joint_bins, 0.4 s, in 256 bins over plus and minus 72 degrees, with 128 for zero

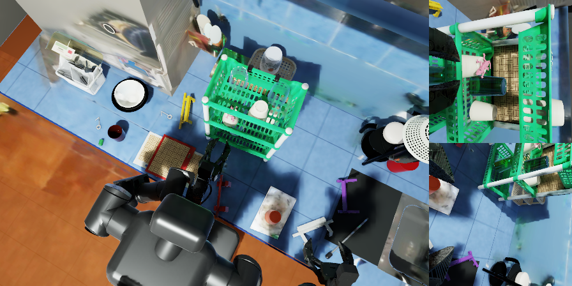R joints 23 -23 -71 -152 5 74 96, 264 -446 370, 76 29 -58, 36 -93 0, 95. L joints -9 18 -47 -145 41 48 82, 420 36 328, 96 8 -26, 8 -100 -1, 32. Camera 124 -81 1435, 24 12 -96, 46 -89 0

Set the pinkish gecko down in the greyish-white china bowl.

128 128 128 128 128 128 128 255 122 116 136 143 123 131 120 72
